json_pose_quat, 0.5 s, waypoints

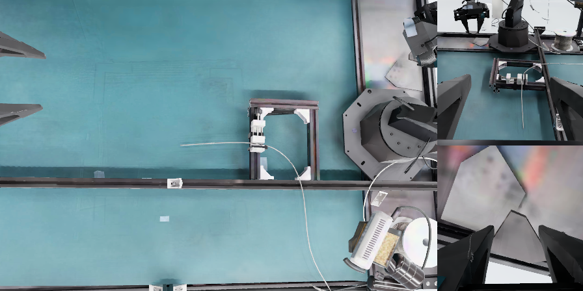R 184 -549 52, -1 0 -100, 94 34 -1, 36. L 4 183 298, 2 -100 -4, -100 -2 1, 64. Camera -162 3 810, 16 -13 -98, 0 -99 13
{"right": {"position": [0.184, -0.549, 0.052], "rotation": [0.005, -0.577, -0.817, 0.004], "gripper": 0.036}, "left": {"position": [0.004, 0.183, 0.298], "rotation": [0.488, 0.516, -0.503, 0.492], "gripper": 0.064}}

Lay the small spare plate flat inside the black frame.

{"right": {"position": [0.154, -0.385, 0.095], "rotation": [-0.004, -0.544, -0.839, -0.001], "gripper": 0.014}, "left": {"rotation": [0.489, 0.515, -0.502, 0.493]}}
